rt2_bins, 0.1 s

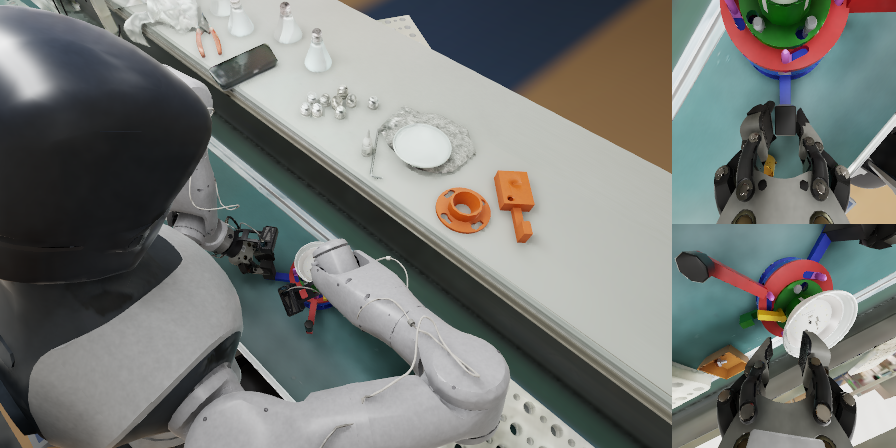R 335 -50 152, 14 30 -94, 35 87 33, 37. L 276 123 72, 35 -50 -79, -82 -57 0, 26. Camera 64 -334 1065, 38 35 -85, 68 -74 0

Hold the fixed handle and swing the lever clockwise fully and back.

0 128 129 128 128 128 128 178 128 128 128 128 128 128 255
